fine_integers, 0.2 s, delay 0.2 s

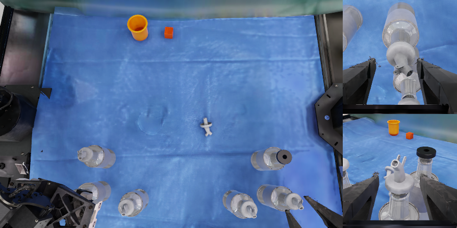R -208 -232 165, 83 56 0, 56 -83 0, 42. L -193 216 180, -1 -2 -100, 24 97 -2, 42. Camera -142 5 680, 24 4 -97, 1 -100 -4
-20755,-23178,16504,-18897,-5790,-18848,4199,-19279,21573,18033,-3867,-31110,308,4214

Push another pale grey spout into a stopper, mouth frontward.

-20757,-23195,16487,-18887,-5794,-18849,4323,-19323,21932,16367,-3998,-31244,5,4294
